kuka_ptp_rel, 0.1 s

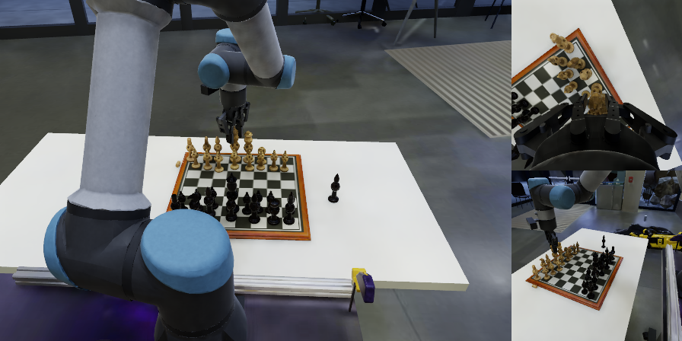R joints -194 -58 100 -132 -90 -71, 630 -14 102, 0 0 -100, 84 -54 0, 38. Camera -351 -99 685, 81 2 -59, 2 -100 -1

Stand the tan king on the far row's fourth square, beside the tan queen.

PTP_REL {A1 0.04, A2 -0.66, A3 -0.26, A4 0.95, A5 0.00, A6 0.04}
GRIP(37.6)
